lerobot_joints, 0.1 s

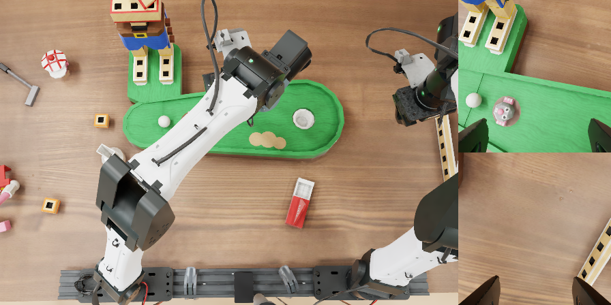R joints -15 104 93 -77 4 -31, 331 -348 158, 1 -7 -100, 27 -96 7, 51. L joints -43 118 114 -75 -36 -55, 388 32 198, 50 33 -80, 33 -93 -17, 72. Camera 32 22 907, 28 1 -96, -1 -100 -1
{"right_j1.pos": -14.6, "right_j2.pos": 104.4, "right_j3.pos": 93.4, "right_j4.pos": -77.5, "right_j5.pos": 4.1, "right_j6.pos": -30.5, "right_grip.pos": 51, "left_j1.pos": -43.1, "left_j2.pos": 118.2, "left_j3.pos": 113.8, "left_j4.pos": -74.7, "left_j5.pos": -36.0, "left_j6.pos": -54.9, "left_grip.pos": 73}

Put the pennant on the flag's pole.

{"right_j1.pos": -20.8, "right_j2.pos": 108.9, "right_j3.pos": 93.7, "right_j4.pos": -74.8, "right_j5.pos": 3.0, "right_j6.pos": -32.7, "right_grip.pos": 51, "left_j1.pos": -46.1, "left_j2.pos": 116.1, "left_j3.pos": 111.3, "left_j4.pos": -75.0, "left_j5.pos": -31.0, "left_j6.pos": -52.8, "left_grip.pos": 73}
